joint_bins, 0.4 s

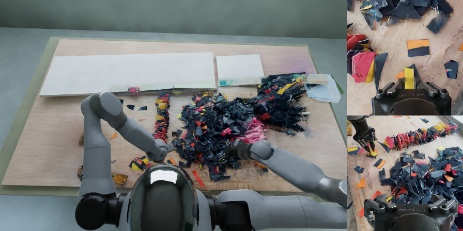R joints -77 -19 5 124 58 -9 -24, 315 -255 168, 26 52 -82, 90 -43 1, 101. L joints 146 80 -64 -114 -131 26 -28, 269 57 19, 0 0 -100, -87 -49 0, 21. Camera -15 -10 1230, 46 -1 -89, 2 -100 2

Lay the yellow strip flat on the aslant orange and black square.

128 128 128 128 128 128 128 254 131 124 125 129 129 132 126 81
